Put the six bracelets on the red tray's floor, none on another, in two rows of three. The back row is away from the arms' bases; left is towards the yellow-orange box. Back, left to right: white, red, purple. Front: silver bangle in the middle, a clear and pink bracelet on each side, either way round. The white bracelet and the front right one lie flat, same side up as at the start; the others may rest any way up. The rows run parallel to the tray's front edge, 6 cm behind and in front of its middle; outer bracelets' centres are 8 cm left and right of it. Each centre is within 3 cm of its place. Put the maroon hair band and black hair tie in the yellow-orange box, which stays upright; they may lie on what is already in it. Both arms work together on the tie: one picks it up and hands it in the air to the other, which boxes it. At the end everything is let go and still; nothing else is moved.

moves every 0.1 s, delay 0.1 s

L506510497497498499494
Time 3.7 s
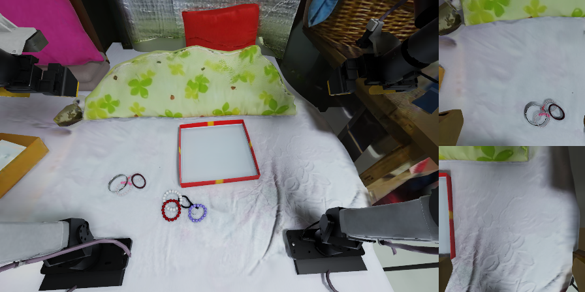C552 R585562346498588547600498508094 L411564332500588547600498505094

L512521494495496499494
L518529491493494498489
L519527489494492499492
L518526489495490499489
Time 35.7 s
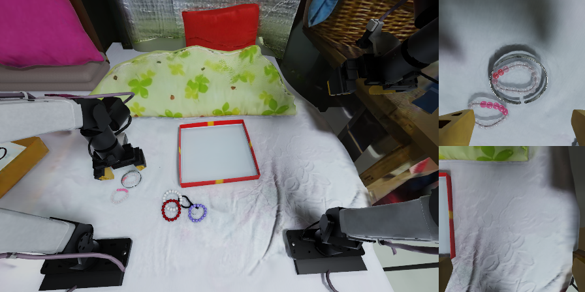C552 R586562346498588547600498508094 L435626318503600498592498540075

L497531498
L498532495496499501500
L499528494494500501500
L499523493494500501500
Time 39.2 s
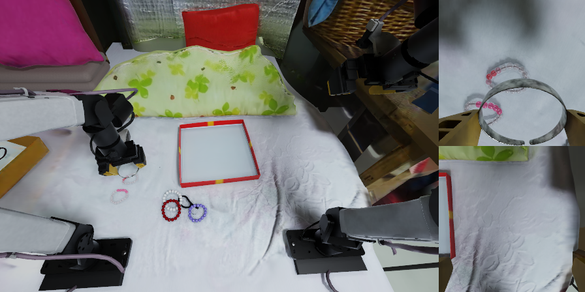C552 R586562346498588547600498508094 L439623319502600499594498535062

L539502507498514500490
L539502507499514500490
L539502506499514500490
L540502506499514500490
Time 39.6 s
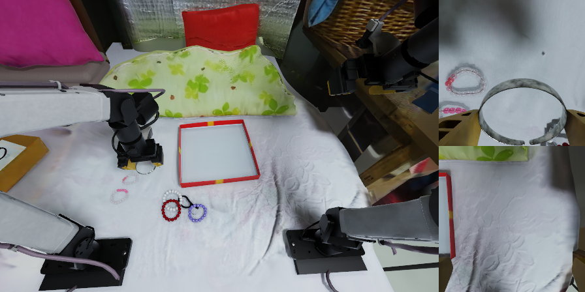C552 R586562346498588547600498508094 L451623322502600499598498517062

L540502506498514500490
L539502506498515500490
L539502507498516500490
L540502506499517500490
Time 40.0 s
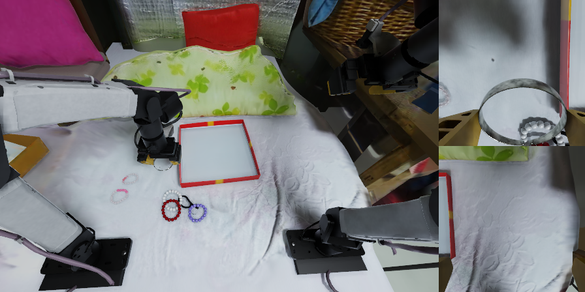C552 R586562346498588547600498508094 L464622325502600498600498502062

L541503506499518500490
L540503505498518500490
L540504506498518500490
L540504506498518500490
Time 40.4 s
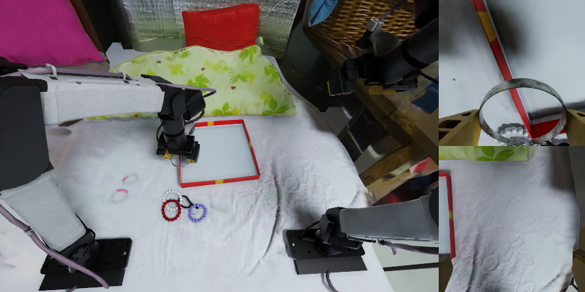C552 R586562346498588547600498508094 L477622328502600498599498484062

L541504505498518500490
L541504504498518500490
L541505505499519500490
L541506505499519500490
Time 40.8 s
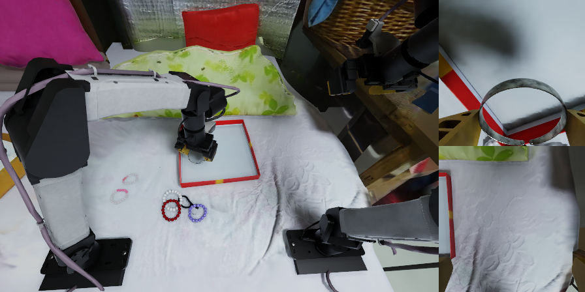C552 R586562346498588547600498508094 L490621332501600498595498467062

L538516503497519501490
L535525501497519502490
L523539496496518503490
L512546492495518504490
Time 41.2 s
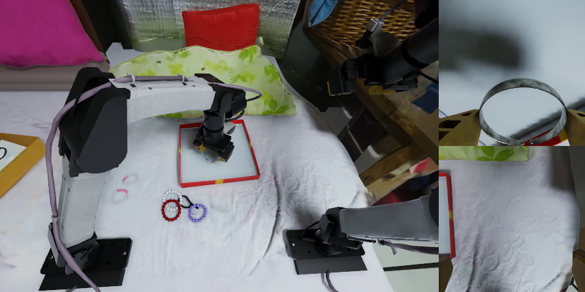C552 R586562346498588547600498508094 L502625334500600497587498451062

L505537493496513503490
L499536491496509503490
L495539488496506504490
L493535486495504505490
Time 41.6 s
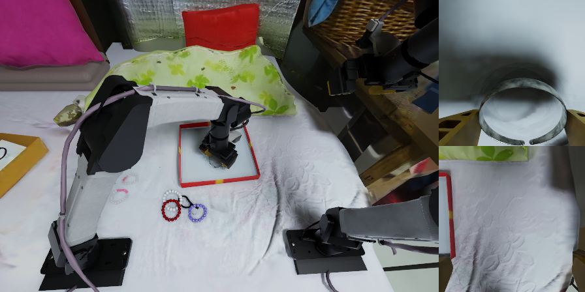C552 R586562346498588547600498508094 L505633335500600497581498442062

L492529485494503505490
L497511493497502502514
L501500499500502499511
L501498499500501499509
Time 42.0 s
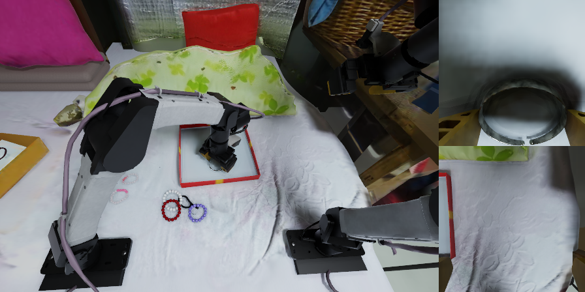C552 R586562346498588547600498508094 L504636334498600496581499441068

L502497498
L502487498
L502478499
L504463500
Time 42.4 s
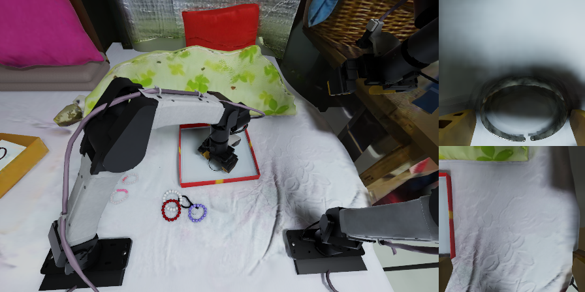C552 R586562346498588547600498508094 L504635334497600496581499441073

L505453501501501497500
L506462502502501496500
L506475503503501495500
L503487500502501496500
